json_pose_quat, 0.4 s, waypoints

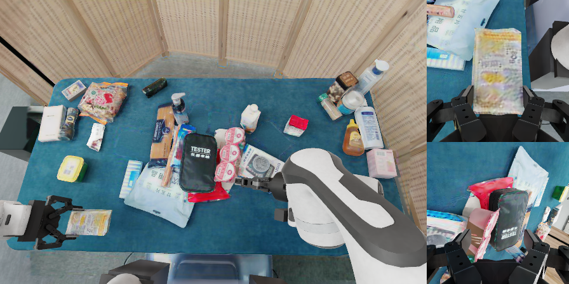R 377 -90 165, 17 68 -72, -17 74 66, 73. L 205 402 125, 6 -48 -87, -99 -11 -1, 64. Camera 230 -16 840, 36 6 -93, 12 -99 -1
{"right": {"position": [0.377, -0.090, 0.165], "rotation": [0.108, -0.047, 0.925, 0.361], "gripper": 0.073}, "left": {"position": [0.205, 0.402, 0.125], "rotation": [0.166, 0.719, -0.648, 0.189], "gripper": 0.064}}

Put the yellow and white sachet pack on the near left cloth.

{"right": {"position": [0.379, -0.105, 0.146], "rotation": [0.096, 0.066, 0.901, 0.418]}, "left": {"position": [0.174, 0.431, 0.070], "rotation": [0.163, 0.729, -0.640, 0.183], "gripper": 0.024}}
